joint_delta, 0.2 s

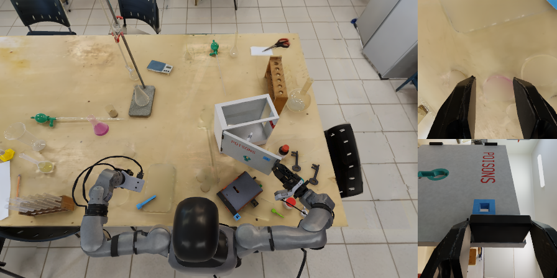R joints -90 -106 126 20 -29 -55 -73, 263 -274 226, 76 65 0, 0 1 100, 52. L joints -115 116 -104 -5 -6 -19 -71, 238 311 153, 28 -4 -96, -91 32 -27, 33. Camera -12 -25 1024, 44 1 -90, 0 -100 -1

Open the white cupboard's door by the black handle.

R499496499486485505493494 L500500500500500500500501
